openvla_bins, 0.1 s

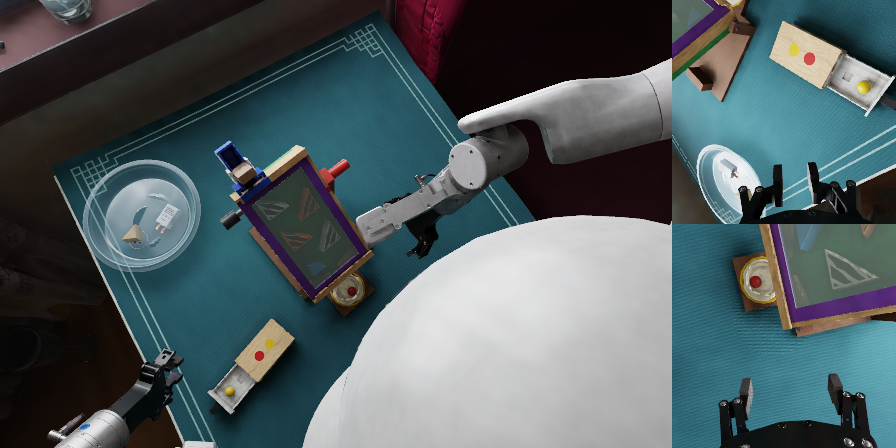R 114 12 797, -30 38 87, -50 -84 20, 70. L -254 230 722, 26 -25 93, -16 94 30, 24. Camera 916, 0 -26 -97

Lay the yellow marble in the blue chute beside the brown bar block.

128 128 128 128 128 128 255 127 132 130 124 129 118 82
